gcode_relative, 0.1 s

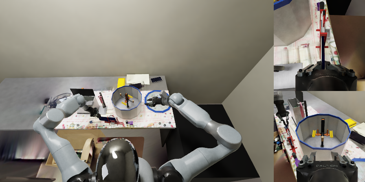R 567 -163 256, 43 63 -65, 83 -56 1, 44. L 537 268 82, -7 -41 -91, -98 17 0, 9. Camera -51 -62 1164, 64 -2 -77, -5 -100 -2

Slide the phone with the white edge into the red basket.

T1 G91 G1 X0.0 Y0.0 Z0.0 A0.0 B0.0 C0.0 S43.9
T2 G91 G1 X-2.2 Y-11.4 Z0.1 A0.0 B0.0 C0.0 S0.0
